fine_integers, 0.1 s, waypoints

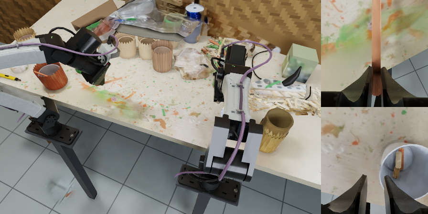R 259 -275 152, 54 11 -83, 26 -96 4, 19. L 193 172 158, 53 -26 -80, -56 -82 -10, 9. Camera -362 -270 852, 58 21 -79, 34 -94 0
25935,-27543,15191,-29428,-4069,-8889,1867,19290,17158,15781,27619,-8983,9473,858

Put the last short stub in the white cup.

25830,-22904,14485,-29319,-3863,-9452,1855,18750,23004,19968,28656,-9394,8027,0
